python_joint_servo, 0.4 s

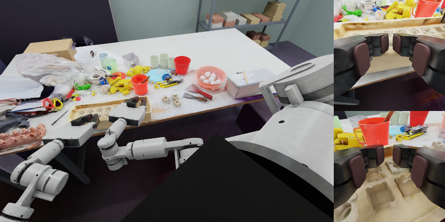R joints 131 -113 39 33 -47 -93 -71, 705 -403 85, 58 -72 -37, -80 -60 -8, 27. L joints -115 -98 146 -74 2 35 -23, 750 -121 103, 63 -62 -47, -70 -72 1, 22. Torso joints 328. Base. Head -42 48. Camera 45 -42 785, 50 -45 -74, -67 -74 -1
right.servo_j([2.282, -1.964, 0.678, 0.584, -0.825, -1.616, -1.243])
right.gripper.move(0.027)
left.servo_j([-1.999, -1.712, 2.552, -1.298, 0.040, 0.607, -0.405])
left.gripper.move(0.022)
torso.move(0.328)
base.move(0.000, 0.000, 0.000)
head.move(-0.736, 0.836)

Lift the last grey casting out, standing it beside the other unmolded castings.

right.servo_j([2.294, -1.925, 0.568, 0.600, -0.710, -1.636, -1.210])
